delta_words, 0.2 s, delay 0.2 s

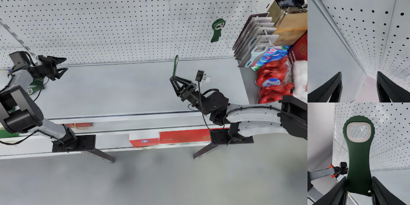R 79 652 380, -74 -21 64, 33 72 61, 36. L -462 771 540, 53 51 68, 18 -85 49, 52. Camera 928, -1 92 39, 100 1 0

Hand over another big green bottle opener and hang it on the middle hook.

R right 32 up 12 near 4 tipaway 8 cw 7 tipright 5 close 36 L left 60 down 25 near 11 tipnear 8 ccw 6 tipleft 6 open 1
